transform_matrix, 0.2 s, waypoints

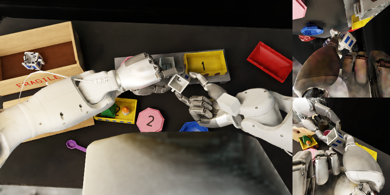R 423 -61 124, 57 82 6, 53 -43 73, 64, tips -63 -52 202, -61 -129 203, -28 -75 100, -8 -78 93, 10 -86 82. L 437 -25 137, 25 -75 -61, 51 -43 74, 44, tips -50 70 197, -49 124 198, -26 77 97, -6 79 93, 13 86 84. Camera 175 37 783, 30 2 -96, 6 -100 0
right matrix: -0.622 0.533 0.574 0.423 0.390 -0.425 0.817 -0.061 0.679 0.732 0.057 0.124; gripper: 0.064; thumb: -0.063 -0.052 0.202; index: -0.061 -0.129 0.203; middle: -0.028 -0.075 0.100; ring: -0.008 -0.078 0.093; little: 0.010 -0.086 0.082
left matrix: 0.820 0.513 0.253 0.437 0.501 -0.432 -0.750 -0.025 -0.276 0.742 -0.611 0.137; gripper: 0.044; thumb: -0.050 0.070 0.197; index: -0.049 0.124 0.198; middle: -0.026 0.077 0.097; ring: -0.006 0.079 0.093; little: 0.013 0.086 0.084

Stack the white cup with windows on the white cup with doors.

right matrix: -0.628 0.526 0.573 0.424 0.383 -0.432 0.816 -0.060 0.678 0.732 0.070 0.126; gripper: 0.068
left gripper: 0.000
